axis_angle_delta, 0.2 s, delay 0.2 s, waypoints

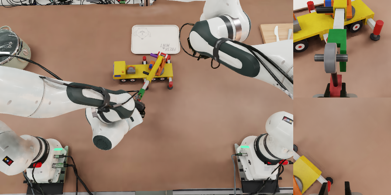R 401 -218 262, 0 0 -100, -69 -73 0, 25. L 220 64 118, 63 -31 -71, -42 -91 2, 14. Camera -86 10 1033, 35 1 -94, -1 -100 -1

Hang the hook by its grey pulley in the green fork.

right position: -0.1 0.0 -0.1; rotation: -0.41 0.28 -0.87 0.3; gripper: 2.6
left position: 0.5 -0.4 -0.1; rotation: -0.09 0.99 0.08 0.6; gripper: 0.0
